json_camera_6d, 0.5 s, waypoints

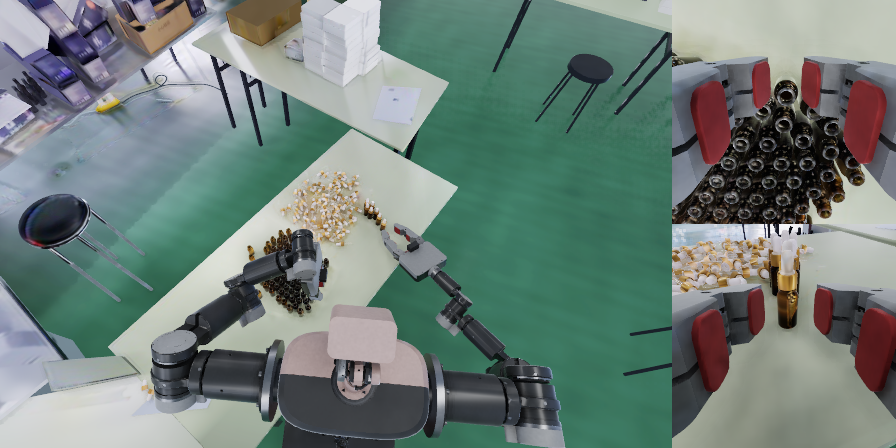R 224 28 1441, -49 -54 68, 86 -41 29, 48. L -64 251 1303, 7 52 85, -14 85 -50, 33. Camera 1300, 1 -51 -86
{"right": {"position": [0.224, 0.028, 1.441], "rotation": [-0.123, -0.734, -0.668, 0.863, -0.411, 0.292], "gripper": 0.048}, "left": {"position": [-0.064, 0.251, 1.303], "rotation": [0.988, 0.086, -0.132, -0.141, 0.852, -0.503], "gripper": 0.033}}

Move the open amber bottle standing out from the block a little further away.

{"right": {"position": [0.224, 0.028, 1.441], "rotation": [-0.126, -0.737, -0.664, 0.865, -0.410, 0.291], "gripper": 0.048}, "left": {"position": [-0.065, 0.252, 1.304], "rotation": [0.988, 0.078, -0.136, -0.137, 0.852, -0.506], "gripper": 0.032}}
